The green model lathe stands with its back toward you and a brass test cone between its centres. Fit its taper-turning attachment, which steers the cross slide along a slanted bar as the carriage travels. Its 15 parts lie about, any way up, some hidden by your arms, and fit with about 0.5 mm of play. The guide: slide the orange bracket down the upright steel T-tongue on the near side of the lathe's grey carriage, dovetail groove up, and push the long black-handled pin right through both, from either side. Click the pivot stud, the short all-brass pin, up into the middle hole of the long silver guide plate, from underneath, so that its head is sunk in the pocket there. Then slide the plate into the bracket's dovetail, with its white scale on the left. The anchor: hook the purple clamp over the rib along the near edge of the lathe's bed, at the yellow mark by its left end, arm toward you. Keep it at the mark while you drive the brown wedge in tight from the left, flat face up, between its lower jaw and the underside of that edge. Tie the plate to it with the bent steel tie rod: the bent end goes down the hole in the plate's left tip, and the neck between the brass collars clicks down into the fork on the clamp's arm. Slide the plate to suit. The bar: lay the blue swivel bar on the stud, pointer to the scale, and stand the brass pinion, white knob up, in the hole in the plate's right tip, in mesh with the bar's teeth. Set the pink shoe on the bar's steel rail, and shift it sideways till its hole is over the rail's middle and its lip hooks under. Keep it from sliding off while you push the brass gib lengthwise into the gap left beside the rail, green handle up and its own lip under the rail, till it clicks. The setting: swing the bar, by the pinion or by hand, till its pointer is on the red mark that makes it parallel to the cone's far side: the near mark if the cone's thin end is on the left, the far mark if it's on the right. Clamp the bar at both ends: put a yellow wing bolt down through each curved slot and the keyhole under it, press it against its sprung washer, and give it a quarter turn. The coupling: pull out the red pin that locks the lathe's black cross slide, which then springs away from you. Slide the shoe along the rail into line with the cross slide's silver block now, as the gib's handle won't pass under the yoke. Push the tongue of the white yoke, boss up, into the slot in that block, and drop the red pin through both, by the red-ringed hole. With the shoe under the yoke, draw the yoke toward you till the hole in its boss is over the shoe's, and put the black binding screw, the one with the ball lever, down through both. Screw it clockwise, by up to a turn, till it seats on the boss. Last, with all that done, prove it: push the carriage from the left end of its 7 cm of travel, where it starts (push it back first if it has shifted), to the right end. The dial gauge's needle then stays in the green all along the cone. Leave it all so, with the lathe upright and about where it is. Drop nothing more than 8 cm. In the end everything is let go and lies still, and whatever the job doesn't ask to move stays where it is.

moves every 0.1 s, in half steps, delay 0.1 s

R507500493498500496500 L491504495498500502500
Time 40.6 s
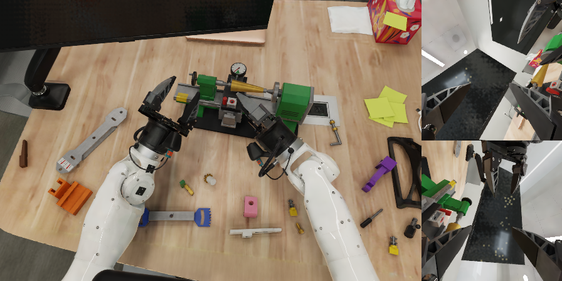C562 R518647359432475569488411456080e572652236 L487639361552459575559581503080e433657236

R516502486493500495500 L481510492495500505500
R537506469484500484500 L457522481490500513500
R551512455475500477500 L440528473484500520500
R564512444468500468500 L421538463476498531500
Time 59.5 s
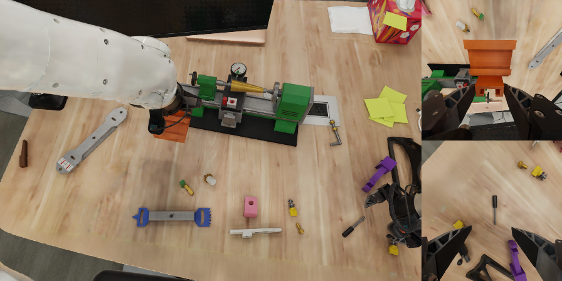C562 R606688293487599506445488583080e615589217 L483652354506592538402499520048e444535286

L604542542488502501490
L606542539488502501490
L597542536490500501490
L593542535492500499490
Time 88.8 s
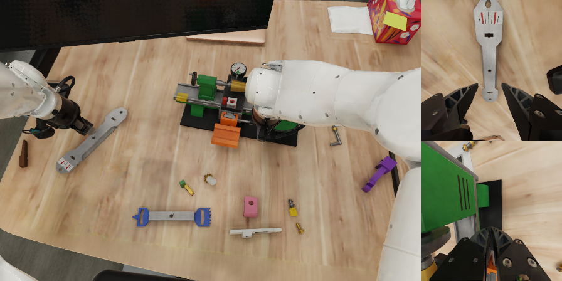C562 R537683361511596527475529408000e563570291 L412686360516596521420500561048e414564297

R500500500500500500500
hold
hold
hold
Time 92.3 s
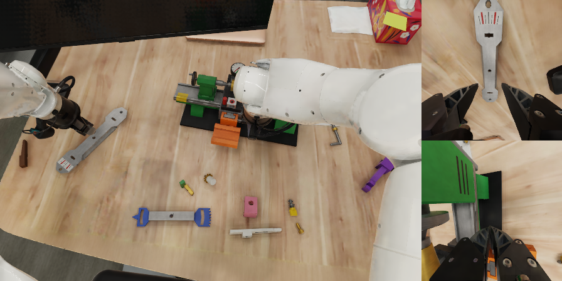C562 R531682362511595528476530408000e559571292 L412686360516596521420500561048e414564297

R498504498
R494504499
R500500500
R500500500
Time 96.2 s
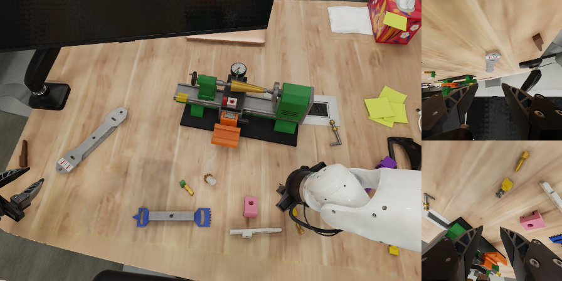C562 R549683314486588545424520438034e608576250 L389675319542543580415487552048e377573251

R544514400510538533500 L560520595460504519500e494508450
R537510409510536533500e458656187 L569508618453504524500
R536510419512536529500e429606237 L565504617453504526500
R537522421502530518500e436554324 L548498581470504516500
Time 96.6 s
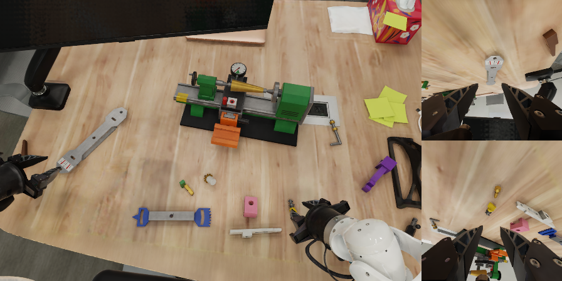C562 R555684299479581555412509453034e613594211 L397681332536568564417492555048e375576243

R536530419496524513500 L546498579470504516500e498566532
R517512458497512508500 L525502553479502513500
R514514464497508504500 L535496572479500511500
R509506477500504502500 L533516575462500521500
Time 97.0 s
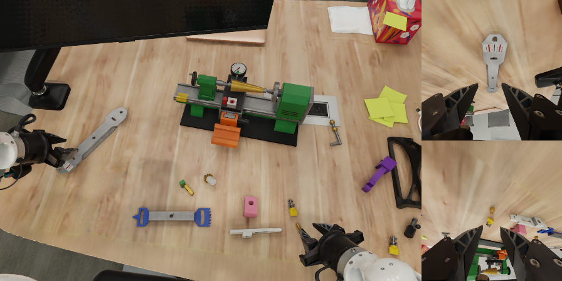C562 R560687288479579558407502464034e604599188 L404683344528585546419495559048e375588250

R507508479 L549502587469502514500
R503504490 L540496576477500509500
R501502496 L520498550483500508500
L516498534491500505500
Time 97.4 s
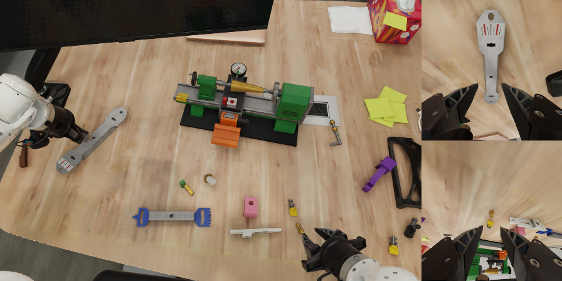C562 R561688286479579558406501465034e603598185 L411686357518595524421499561048e382605265

L502498516
L503498506
hold
hold
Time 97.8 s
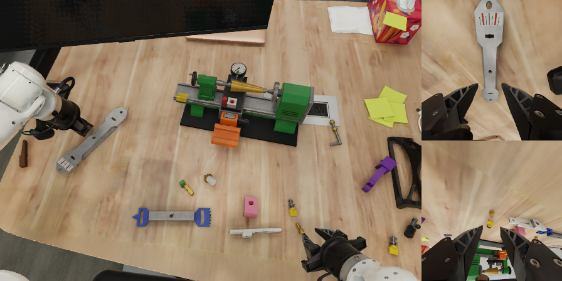C562 R561688286479579558406501465034e603598185 L412686360516596522421500561048e385607270

hold
R498510502
R499518504
R497528510500498500495
R496532515500498500495
R498520514
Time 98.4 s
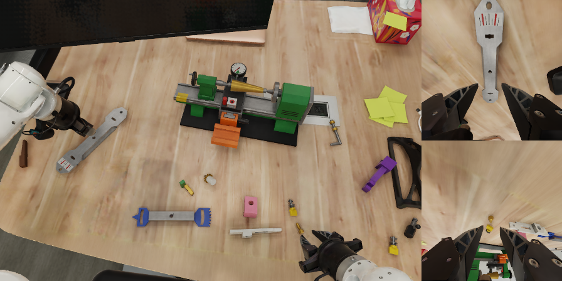C562 R561693286479580557406500466031e604600188 L412686360516596521420500561048e385607270

R500514516
R499516512
R499516512
R499510512e511500527
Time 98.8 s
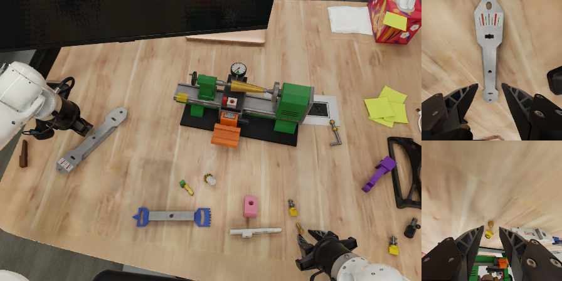C562 R560697287479580557406500465030e606602193 L412686360516596521420500561048e385607270

R499508512e511500525
R499510508
R499510510
R501508510
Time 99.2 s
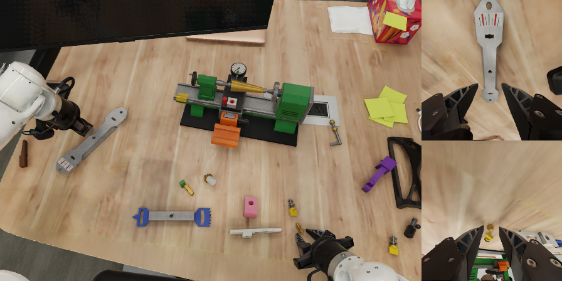C562 R560700288479580557406500465030e608602197 L412686360516596521420500561048e385607270

R501504512
R503502508502500500471
R503498506502500500471
R500498504500498500485
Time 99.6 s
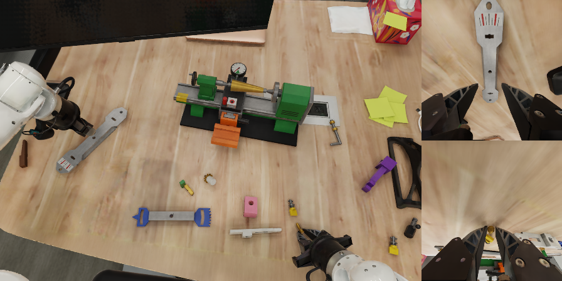C562 R560701289479579557406500465014e608603198 L412686360516596521420500561048e385607270

R500500502500498500489
R502500502500500498489
R500500502500500500489
hold
